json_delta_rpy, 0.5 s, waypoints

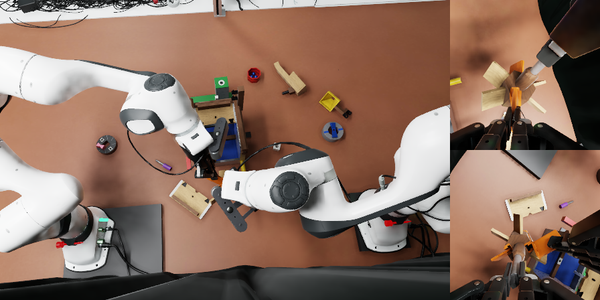R 37 -8 305, 24 24 -94, 78 53 33, 13. L 91 57 271, -40 -29 -87, -91 26 33, 6. Camera -165 28 1171, 35 -1 -94, -6 -100 -1

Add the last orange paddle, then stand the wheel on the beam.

{"right": {"position": {"x": -1.1, "y": -0.3, "z": 0.1}, "rotation": {"roll": 0.2, "pitch": -0.1, "yaw": -0.2}, "grip": 0.00}, "left": {"position": {"x": 1.4, "y": -10.1, "z": 8.0}, "rotation": {"roll": -1.7, "pitch": -0.6, "yaw": -1.6}, "grip": 0.00}}
